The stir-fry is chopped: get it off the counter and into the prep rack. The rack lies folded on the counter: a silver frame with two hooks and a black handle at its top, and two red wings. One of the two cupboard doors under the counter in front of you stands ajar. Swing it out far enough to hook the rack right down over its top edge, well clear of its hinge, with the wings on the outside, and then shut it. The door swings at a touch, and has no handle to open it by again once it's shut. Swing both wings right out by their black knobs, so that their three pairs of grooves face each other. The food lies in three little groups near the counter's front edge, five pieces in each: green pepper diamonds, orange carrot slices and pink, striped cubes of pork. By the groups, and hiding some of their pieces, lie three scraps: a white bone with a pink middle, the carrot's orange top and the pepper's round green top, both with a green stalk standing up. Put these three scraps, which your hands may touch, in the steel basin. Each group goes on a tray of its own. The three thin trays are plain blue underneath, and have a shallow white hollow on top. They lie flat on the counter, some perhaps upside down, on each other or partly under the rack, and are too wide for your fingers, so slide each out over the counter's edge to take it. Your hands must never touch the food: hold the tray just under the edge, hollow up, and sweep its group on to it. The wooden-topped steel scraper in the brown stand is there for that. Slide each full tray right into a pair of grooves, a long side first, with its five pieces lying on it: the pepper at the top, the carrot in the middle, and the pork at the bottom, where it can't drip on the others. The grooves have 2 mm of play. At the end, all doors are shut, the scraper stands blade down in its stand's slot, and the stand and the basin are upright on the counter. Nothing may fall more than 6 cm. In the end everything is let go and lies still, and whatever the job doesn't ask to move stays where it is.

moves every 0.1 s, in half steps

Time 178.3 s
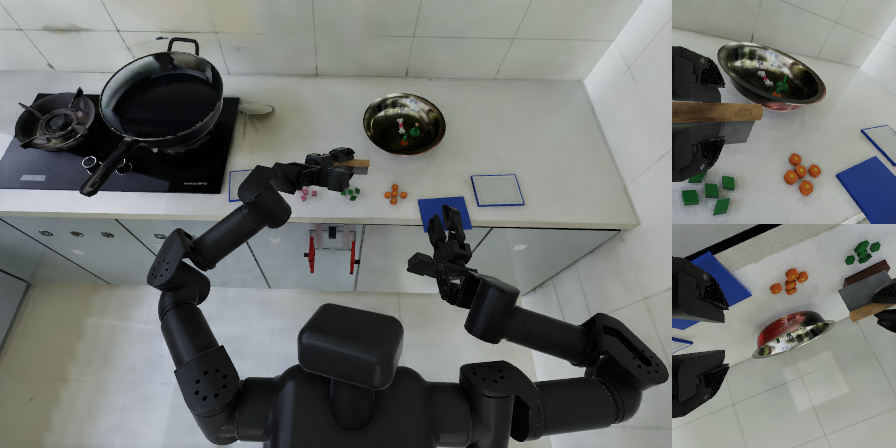C563 R571720373496518598539410518029e636691266 L512718413563553557498574433020e415700315

R484538450516496477500
R485540453516496477500
R485548448518504471500
R488562443519514465500
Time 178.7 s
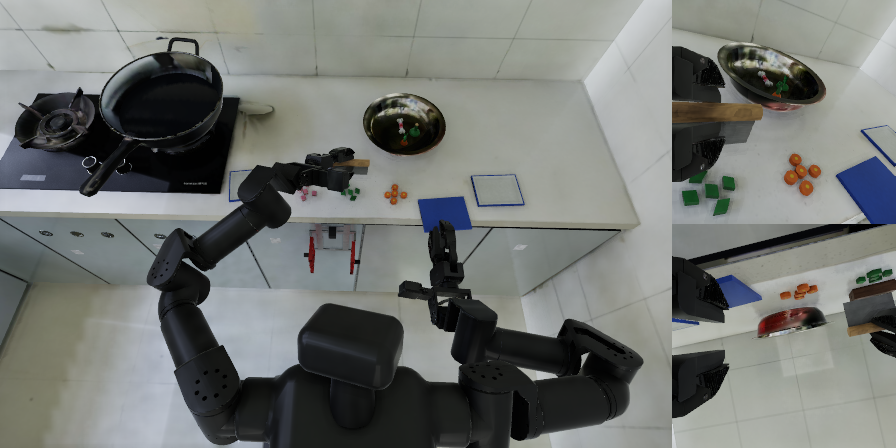C563 R570725364500499600517401499029e634701266 L512718413563553557498574433020e415700315

R484554462508514479505
R492540486495514492505
R503512502500510500500
R502502504501512498500
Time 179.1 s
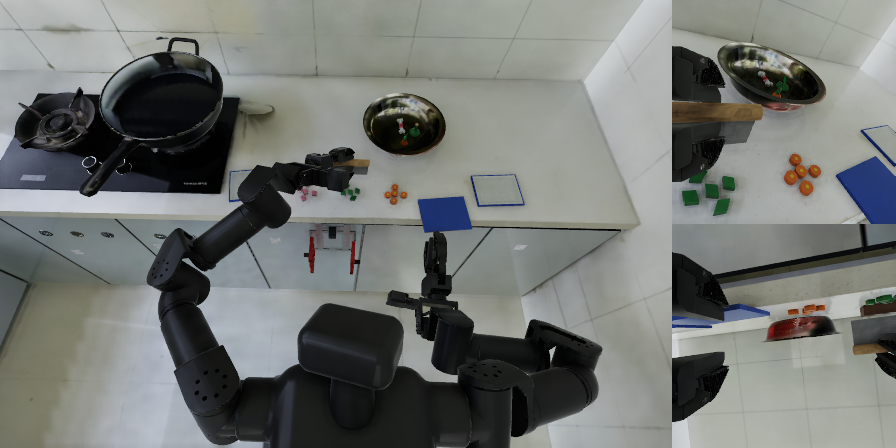C563 R569731361507497600511401497033e627713271 L512718413563553557498574433020e415700315

R502506501498514496500e480478574
R503506502499512497500e481478573
R505486508504510498500e483480565
R504476509506508499500e489484545
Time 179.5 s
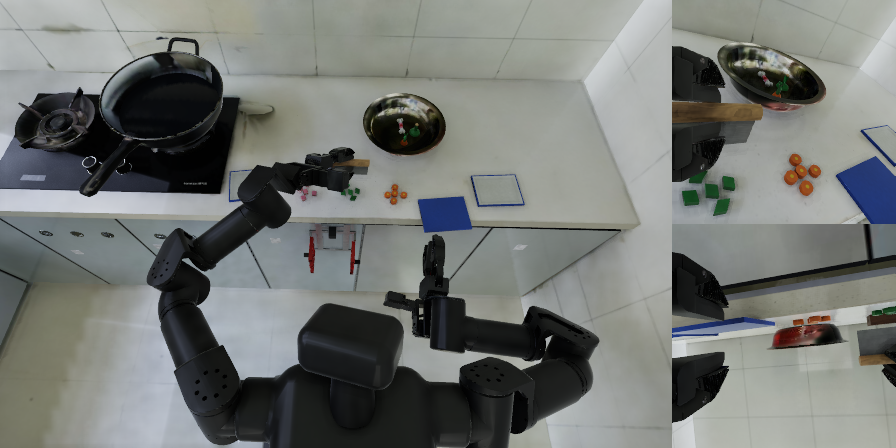C563 R569735360511500599510401499034e625712277 L512718413563553557498574433020e415700315

R502478508e492492524
R500488507
R499496502
hold
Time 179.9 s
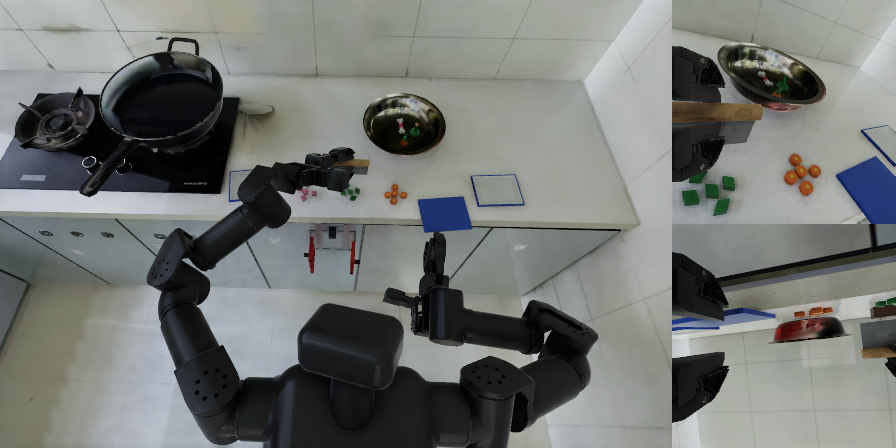C563 R569732361513498599510401496034e625710280 L512718413563553557498574433020e415700315

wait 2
R492506495498490496500
R486516489497482493500
R484526483495478490500
R483530482493478489500
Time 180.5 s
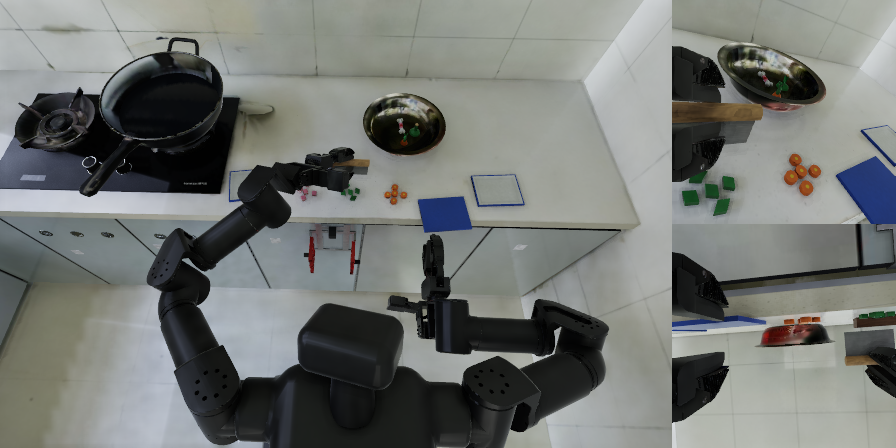C563 R567735360501498600505400498034e628703280 L512718413563553557498574433020e415700315

R490518486495488492500
R495510492
hold
hold
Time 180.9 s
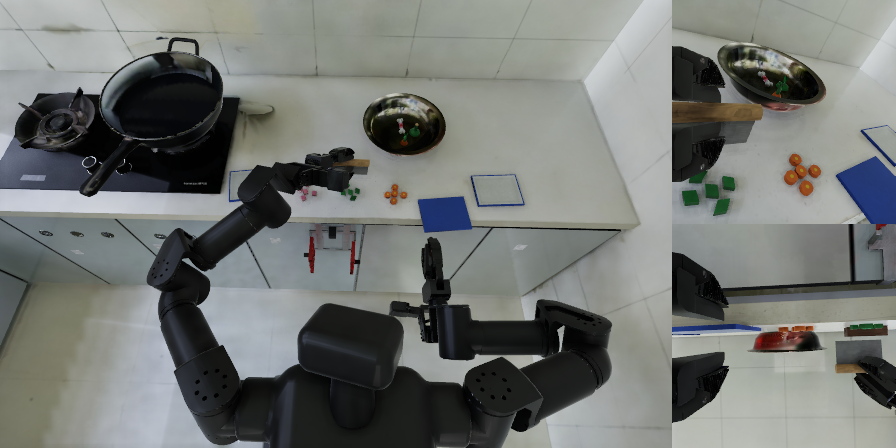C563 R566736358497500600503400500034e629701279 L512718413563553557498574433020e415700315

hold
Re505518477
Re505538454
R504508493e506544440
R504512490e503544438
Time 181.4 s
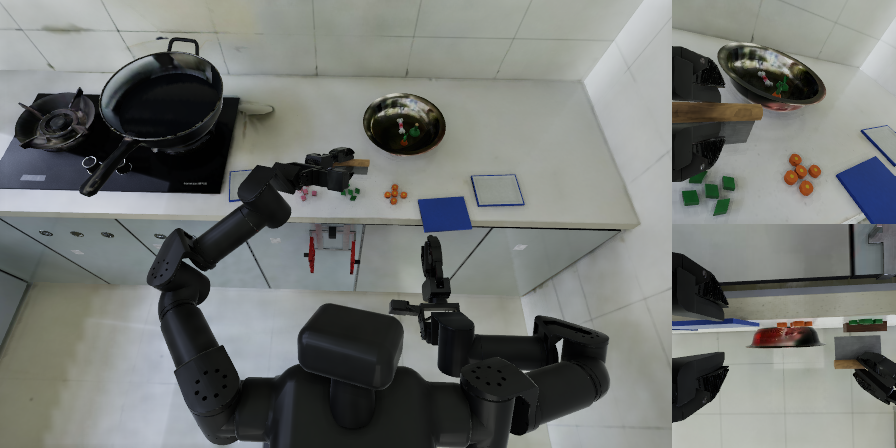C563 R565735359497498600503400498034e630707271 L512718413563553557498574433020e415700315

R503514492e500544436
R503516492e495542436
R501518494e493540435
R503514495e489536434
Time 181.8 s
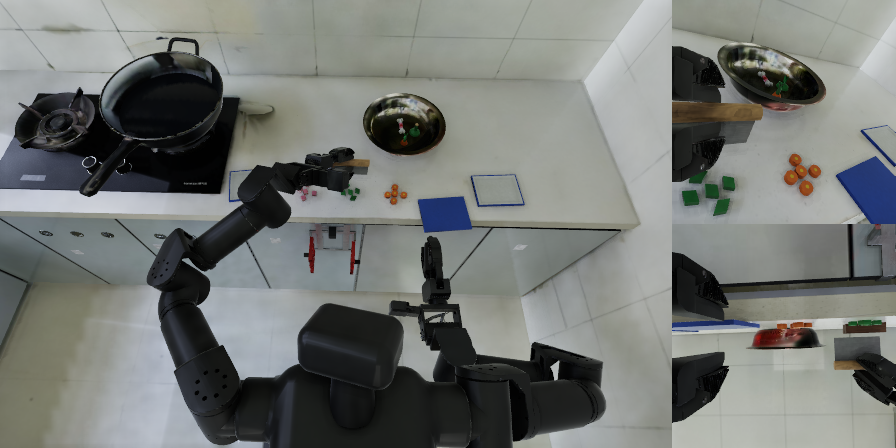C563 R565735359497499600503400499034e628716259 L512718413563553557498574433020e415700315

R505512496e487534433
R506510499e485532434
R506508499e480532434
R506506499e477530434
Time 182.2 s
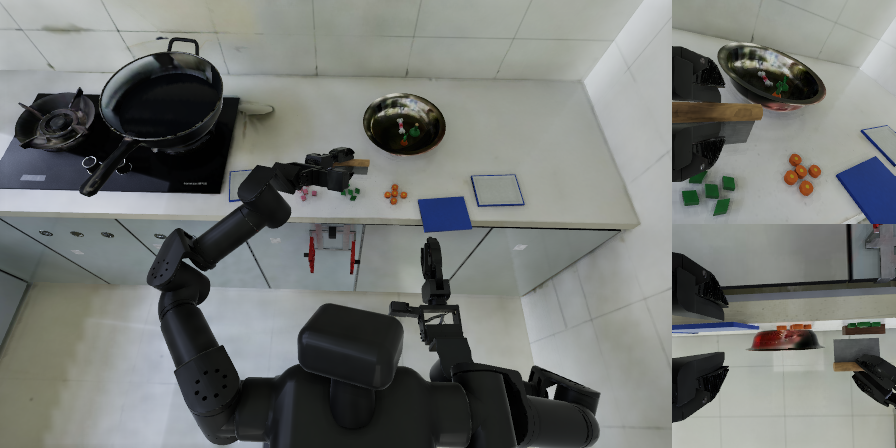C563 R565736358497500600503400500034e625723246 L512718413563553557498574433020e415700315

R506506499e473528436
R507504500e471526437
R507504500e476520452
R506504499
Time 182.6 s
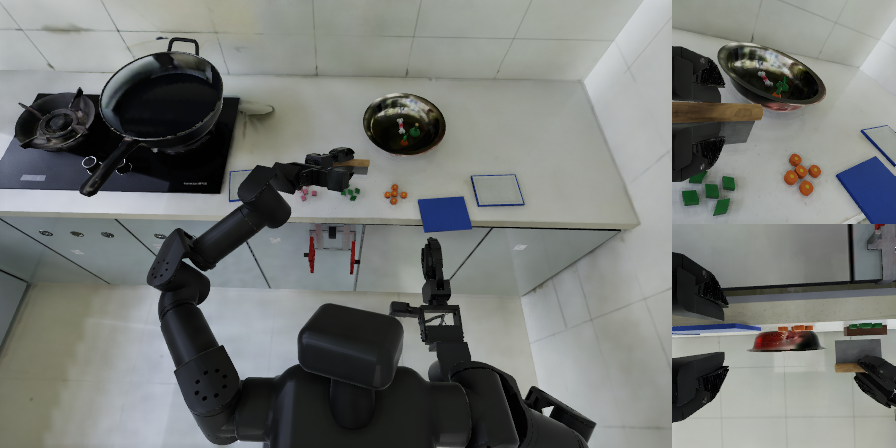C563 R566736358497500600503400500034e620727236 L512718413563553557498574433020e415700315

hold
hold
hold
R504504505500514500500
R508506510500528500500
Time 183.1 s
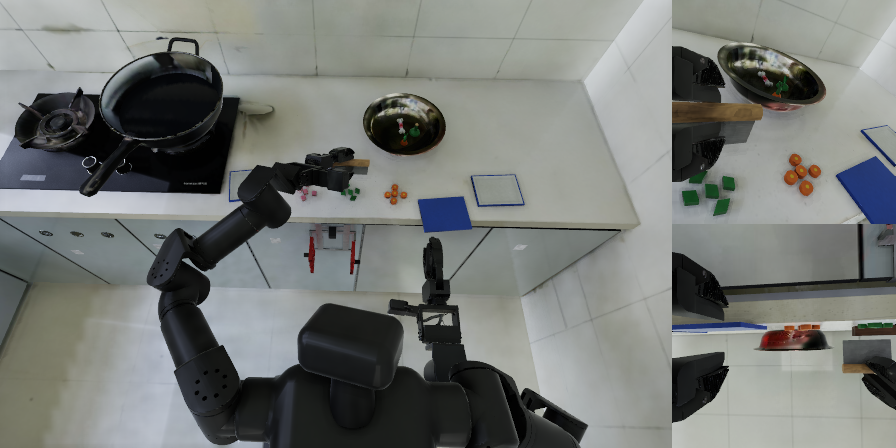C563 R567736358502499600502400499034e617730235 L512718413563553557498574433020e415700315

R504514512497540501500
R508516514498550499500
R506518518497552501500
R508520517497554501500
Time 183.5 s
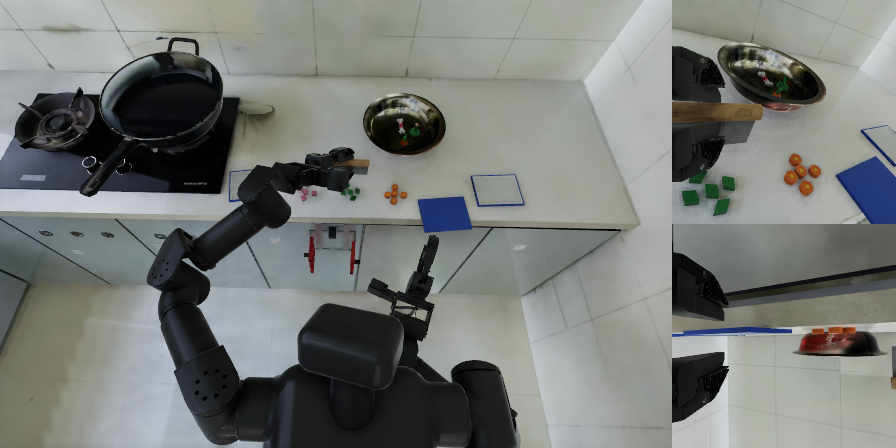C563 R569738361539500592501400499034e586750242 L512718413563553557498574433020e415700315

R514514516498546499500e350534534
R512516515498538499500
R511508509498520499500
R504506505498506499500
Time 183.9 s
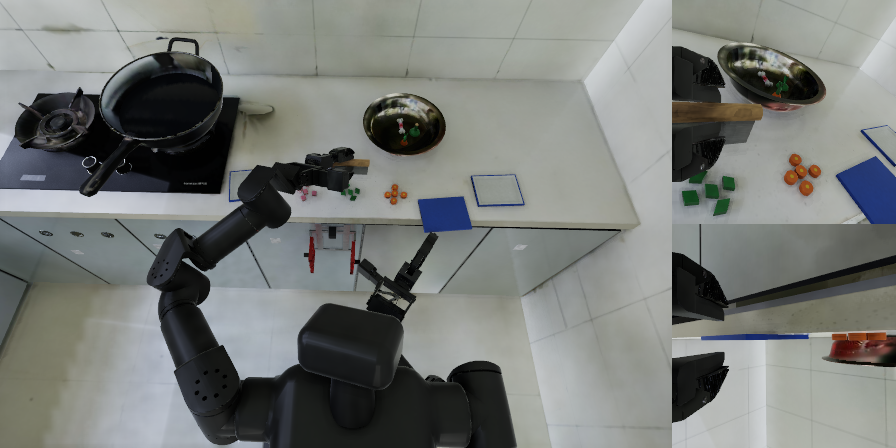C563 R571740363557501582501400500034e565754247 L512718413563553557498574433020e415700315

R504500500
hold
hold
hold
R510496514
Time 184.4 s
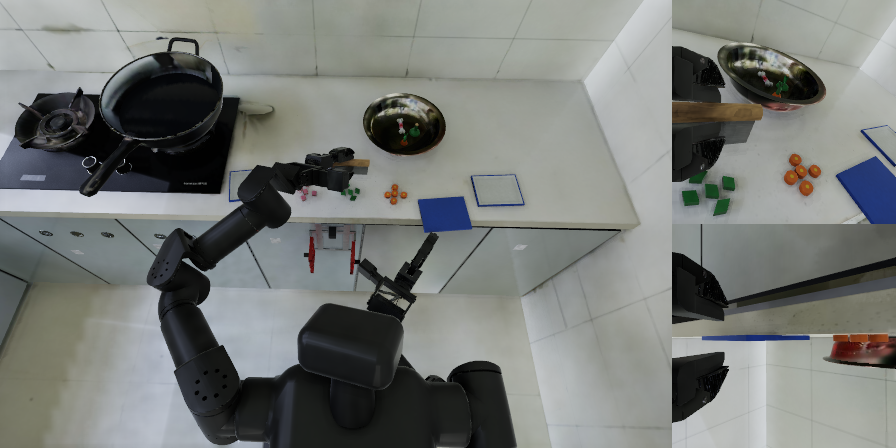C563 R571740363558501582501400500034e565754248 L512718413563553557498574433020e415700315

R517496525
R517494525
R513494520503500499494e522498533
R512498519501500498494e523498531
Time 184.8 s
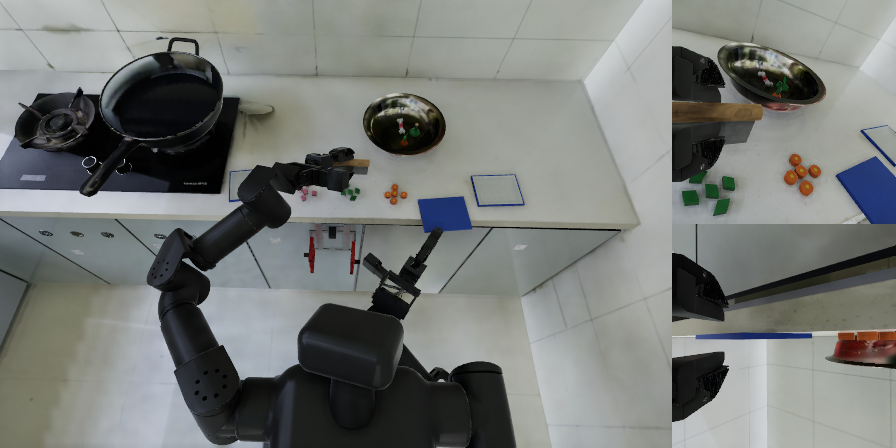C563 R575739367558500581500400500032e568754252 L512718413563553557498574433020e415700315

R507498519501500498495
R501500510
R502498508500500500495
R504500509499500502495
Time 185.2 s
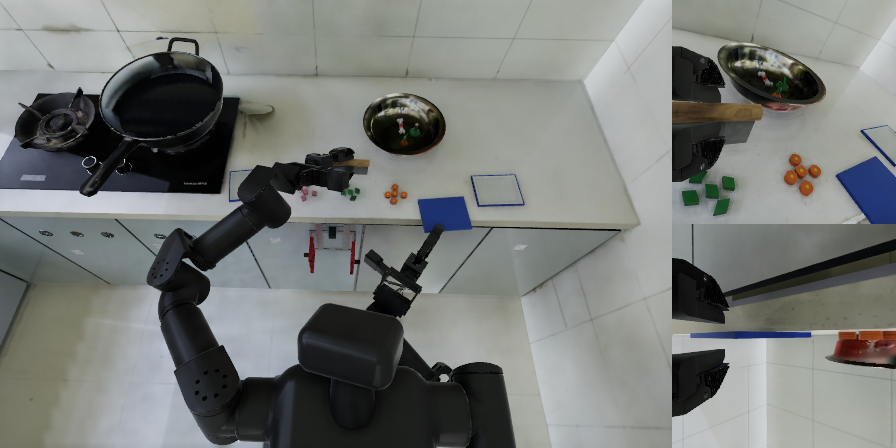C563 R576739369558500581500400500027e570753255 L512718413563553557498574433020e415700315

R507500511
R509500512e515498514
R507500511e515498514
R500498507501498498475
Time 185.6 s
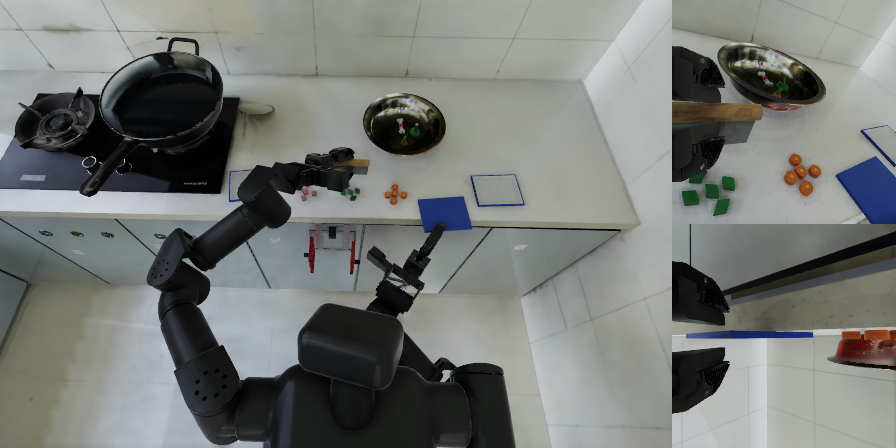C563 R578739371559500581500400500024e571753257 L512718413563553557498574433020e415700315

R496500502500498500475
R497500501500500500483
R497500501500500500493
R497500501500500500493
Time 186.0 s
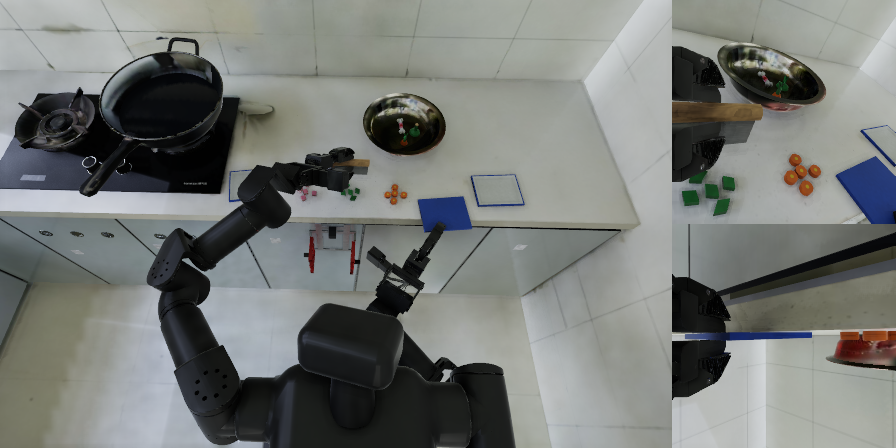C563 R578739372558500581500400500007e572753257 L512718413563553557498574433020e415700315

R497500501499500502493
hold
hold
hold
